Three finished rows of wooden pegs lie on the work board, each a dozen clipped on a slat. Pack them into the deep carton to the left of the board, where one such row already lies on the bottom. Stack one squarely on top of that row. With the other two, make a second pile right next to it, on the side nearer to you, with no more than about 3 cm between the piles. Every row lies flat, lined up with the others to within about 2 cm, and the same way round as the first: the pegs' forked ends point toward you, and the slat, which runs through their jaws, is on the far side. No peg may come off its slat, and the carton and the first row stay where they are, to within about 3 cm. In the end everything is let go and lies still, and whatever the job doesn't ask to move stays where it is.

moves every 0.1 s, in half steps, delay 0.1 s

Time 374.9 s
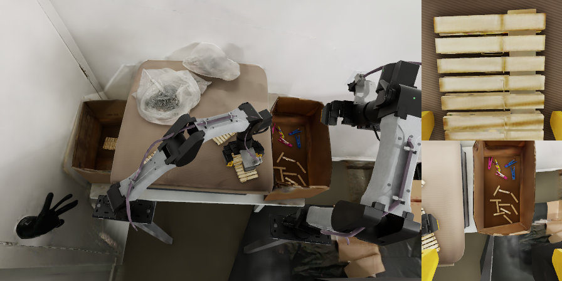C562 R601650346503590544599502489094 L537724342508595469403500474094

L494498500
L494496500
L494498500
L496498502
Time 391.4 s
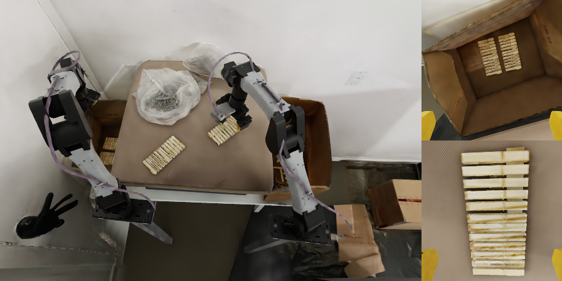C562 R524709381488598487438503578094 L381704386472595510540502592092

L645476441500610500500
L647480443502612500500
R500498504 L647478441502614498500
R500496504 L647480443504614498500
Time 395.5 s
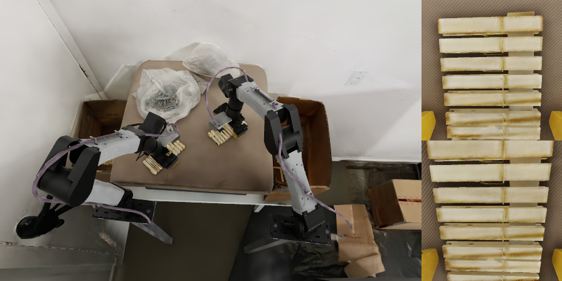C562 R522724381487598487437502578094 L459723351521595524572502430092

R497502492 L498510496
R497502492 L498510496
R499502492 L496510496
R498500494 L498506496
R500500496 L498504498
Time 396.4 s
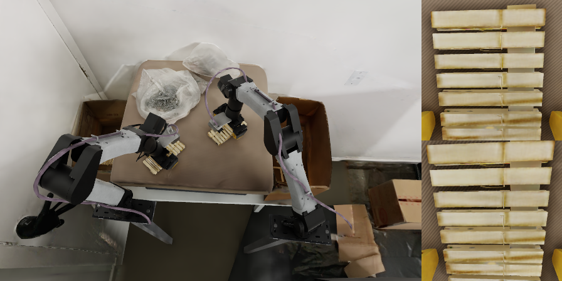C562 R522724380488598487438502578094 L459724350520595522572501430092

hold
R500500498500498500495 L500500502500500500495
R500500498500498500495 L500500500500500500495
R500500498500498500490 L500498500500500500490
R502500500500500500490 L500498500500500500490
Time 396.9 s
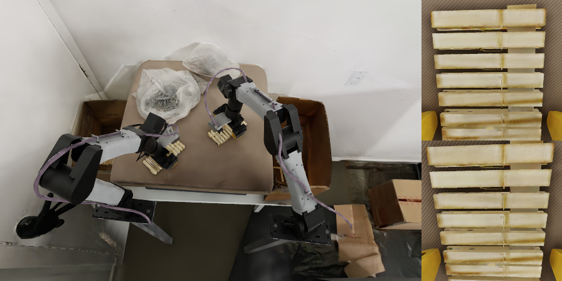C562 R521725380488598487437502578088 L459724350520595522572501431086

R502500500500500500490 L500498500500500500490
R502500500500500500490 L500498500500500500490
R502500500500500500490 L500498502500500500490
R502500502500500500490 L500498500500500500490
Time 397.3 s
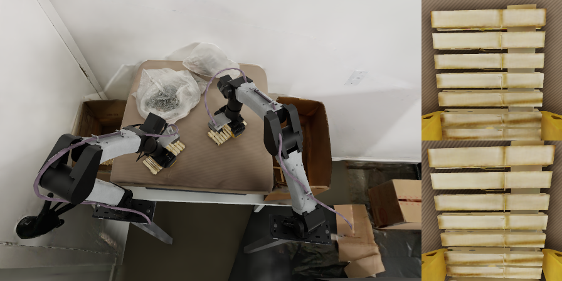C562 R521725380488598487437502578073 L459724350520595522572501431072

R502500502500500500490 L500498500500500500490
R502500502500500500490 L500498502500500500495
R502500502500500500495 L500498502500500500495
R502500502500500500495 L502498500500500500495
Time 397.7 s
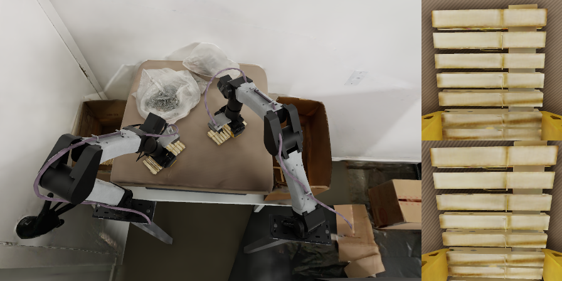C562 R521725380488598487437502578071 L459724350520595522572501431071

R497476512500500500495 L505486508500500500505
R492452521500500500505 L509474517
R486446531506500502500 L508466521
R488462527508500505500 L510462525506500498500
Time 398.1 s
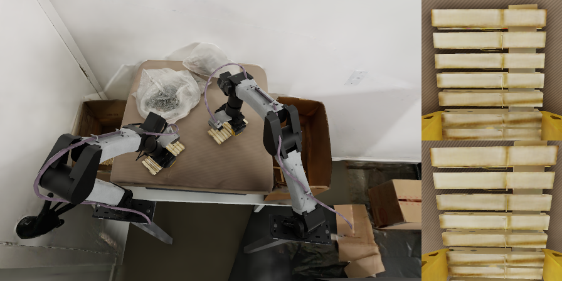C562 R521719380489598486437504578071 L459723350519596519572500431071

R495480514 L508454521508500497500
R497486510 L508440521508500497500
R495492512 L510440523510500497500
R495502512 L512448525512500495500
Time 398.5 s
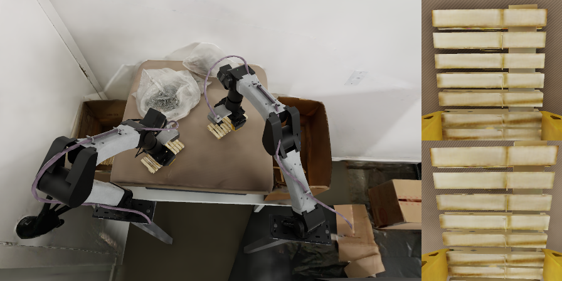C562 R521712381488598487437502578071 L459718349518597517572499431071

R495508510 L508466521510500497500
R497510510 L507476519508500497500
R497510510 L507480519508500497500
R497510510 L509480519508500497500
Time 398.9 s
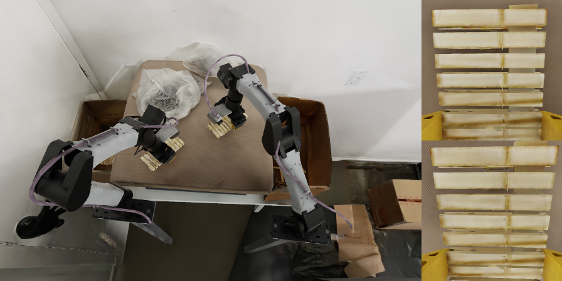C562 R520712382488598488437502578071 L459715350519596519572499431071

R498508506 L509480517508500497500
R498504504 L509480517508500497500
L505484514506500498500
L503490510
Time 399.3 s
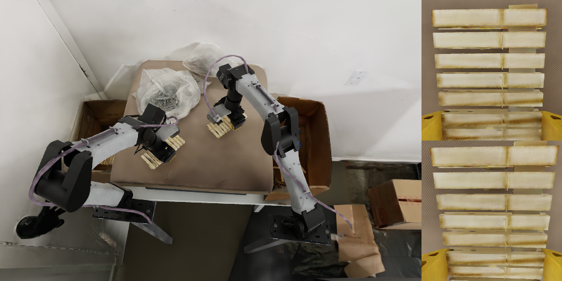C562 R520713382488598487437502578071 L460714351520596521572500431071

L502494506
hold
hold
hold
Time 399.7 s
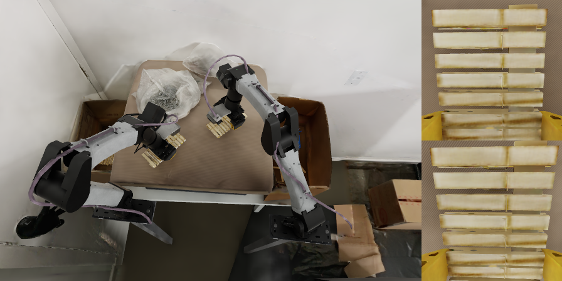C562 R520713382488598488437502578071 L460713352520595522572500431071

hold
R496494500500502500500 L496490500
R494488498500506500500 L496478502502498500500
R483486489498518500500 L481460515502484500500
R472486480498528500500 L466446525504472500500
R450486468498546500500 L434456545504448500500
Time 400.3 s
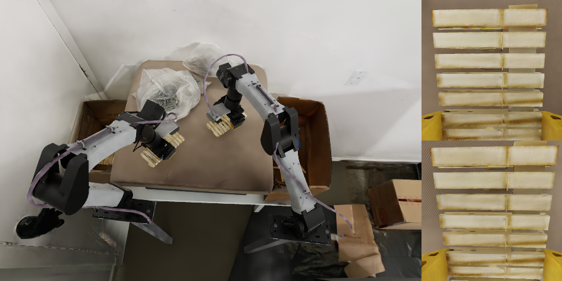C562 R519713383487598488440502580071 L459708352519596521574500433072

R435486457498558500500 L411470557504432500500
R422472448500574500500 L387488565502414502500
R414456445504586502500 L376496569500404502500
R414452445504596502500 L370504570498398502500
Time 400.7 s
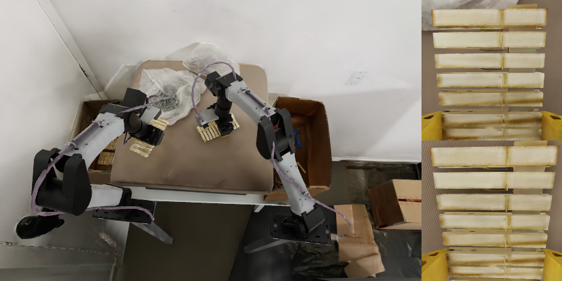C562 R509717377487599490461504592071 L445702362511595529593500464072

R418458445502602500500 L368504572498394502500
R428464450500600500500 L366504574498394502500
R435468455500594498500 L366504574500392502500
R449474464502584500500 L364504572500390504500
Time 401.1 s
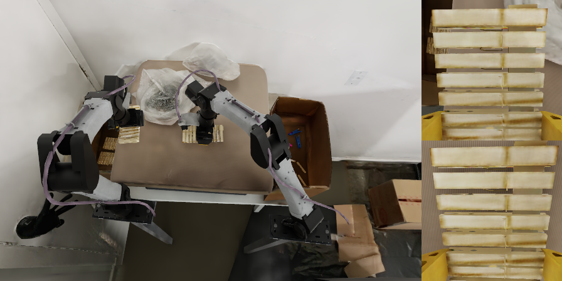C562 R494716368485599496503504600071 L424702375495595529598499518072

R454478474506574500500 L364504568498390504500
R469500484506558500500 L363506563498388504500
R481522488504546500500 L361508563500388504500
R497534492502532498500 L365526556500392504500
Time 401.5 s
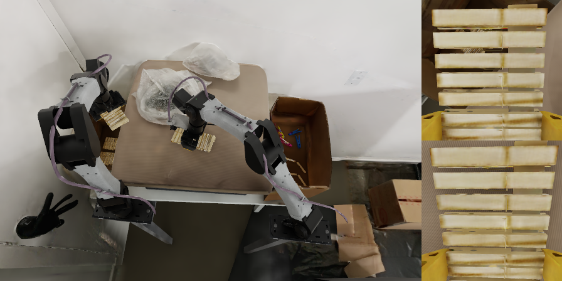C562 R485717363484599502533503594071 L403701388481596521574500567072

R507536492502520496500 L370544550500396504500
R509530493502512496500 L389584529498412504500
R507522492502508496500 L405614515496424506500
R505508492502506496500 L430642497496446506500
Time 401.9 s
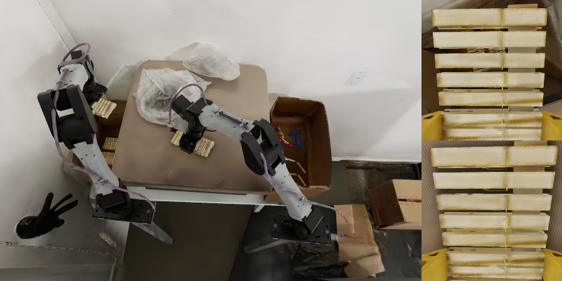C562 R485723363485599504542503591071 L384708397473596510533500594072

R504502494 L445656488496462506500
R505502492 L462668467494476504500
R503500492 L476684446486486501500
R505502492 L485690435482492499500
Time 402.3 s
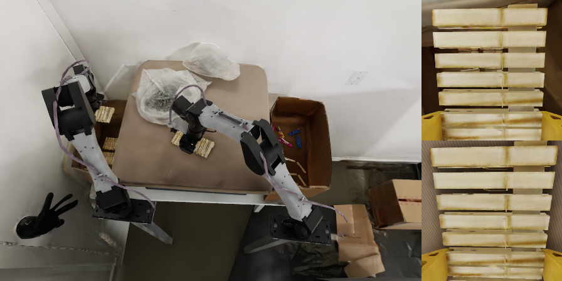C562 R485724363485599504543503590071 L374730401469595510515494599072

R503500492 L489688433482496499500
R502498494 L489684435484496499500
R502496496 L491684433484498499500
R502496496 L491684431482500499500
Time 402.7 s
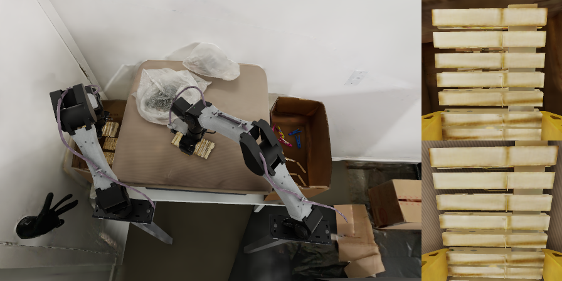C562 R485725363486599505544502590071 L371757398469595509512494599072

R502494498 L494682429482502499500
R504494498 L491678437486502499500
R502494498 L486670451490502501500
R502494500 L487654459492502501500
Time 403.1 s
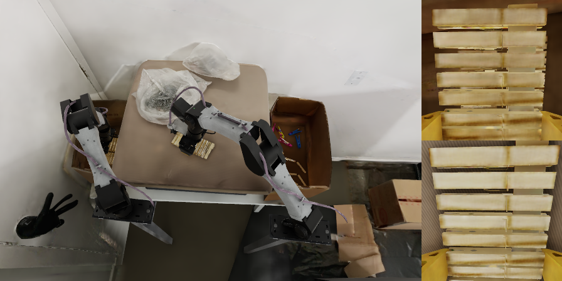C562 R485725362486599505544501590071 L370786391470595505511498599072

R500494500 L491644459492502501500
R500494502 L497618464492502501500
R500494502 L498596470492502501500
R500494502 L500568474494502502500
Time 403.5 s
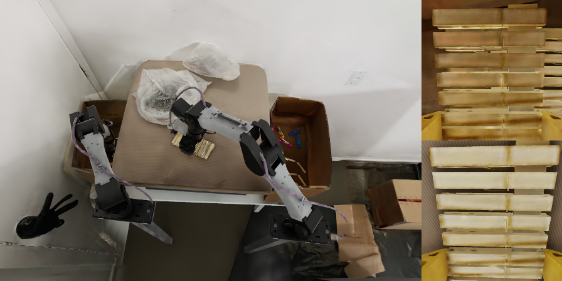C562 R485725362486599505544501590071 L369808388470595504511499599072

R500494502 L500552476494502502500
R500494502 L500536474494502502500
R498494502 L502528472494502502500
R498494502 L502522470492500501500
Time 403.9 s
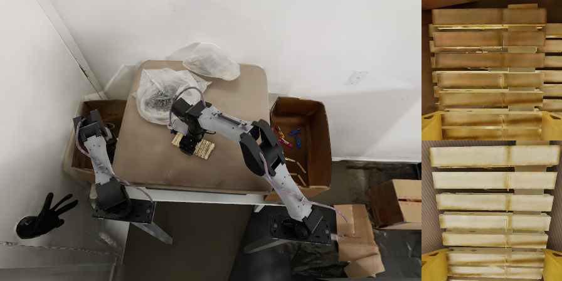C562 R485725362487599505544501590071 L368813389470595505512499599072

R498494502 L503522468492500499500
R498494502 L503522468492500499500
R498494502 L505524464492500499500
R498496502 L506522468492500499500
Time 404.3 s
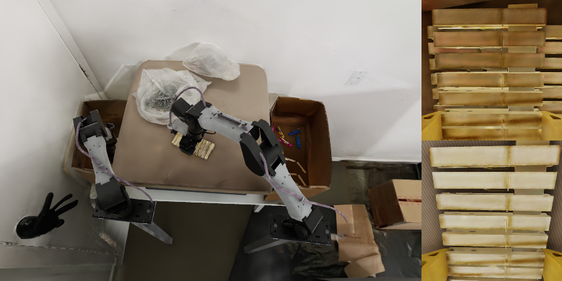C562 R485725362486599505544501590071 L368813389470595505512499599072

R498496502 L504514476494502502500
L501506486
L501500492
L501500492
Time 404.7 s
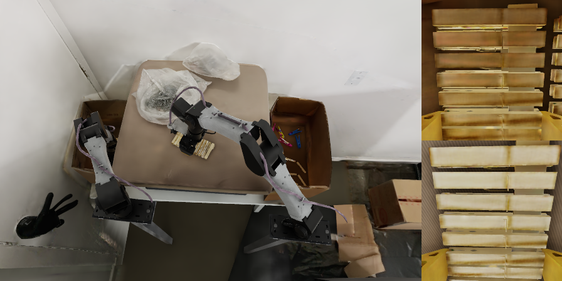C562 R485724362486599505544501590071 L369816386470595503513501599072

L502500494
hold
hold
L500498504
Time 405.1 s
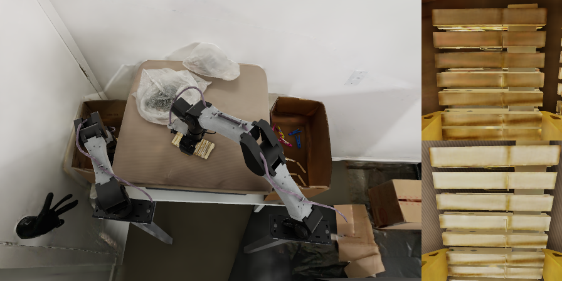C562 R485724362486599505544501590071 L369816385470595502513502599072

L500498504
L500498504
L500498504
L500498504
L498498504
L500498504
R498498502500500502523 L500498504500500500517
R500500502500500502523 L500498504502498500517
R500500500500500500513 L498498504502498500510
